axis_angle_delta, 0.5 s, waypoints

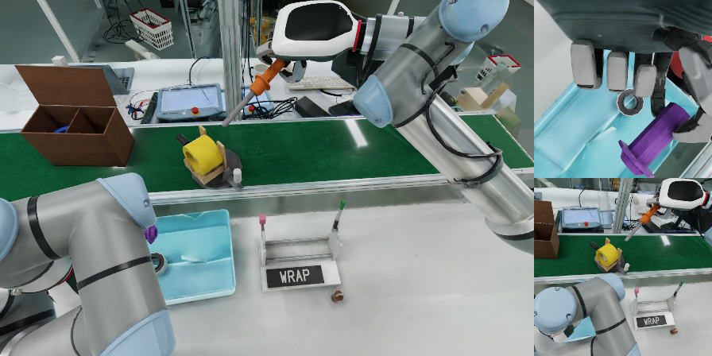R 718 -12 460, 20 42 -88, 44 77 47, 23, tips 27 93 188, 29 133 192, 32 113 125, 3 132 142, -23 143 118. L 367 314 248, 88 -10 -46, -46 -5 -88, 27, tips -19 98 192, -22 137 197, -19 114 125, -3 124 104, 16 127 84. Camera 154 25 818, 56 -4 -83, 1 -100 6

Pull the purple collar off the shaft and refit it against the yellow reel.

right position: 4.5 1.4 -16.3; rotation: 0.62 0.77 -0.18 18.6; gripper: 0.0; thumb: 0.0 0.0 0.0; index: 0.0 0.0 0.0; middle: 0.0 0.0 0.0
left position: 0.0 0.0 0.0; rotation: -0.97 0.24 0.03 0.1; gripper: 0.0; thumb: 0.0 0.0 0.0; index: 0.0 0.0 0.0
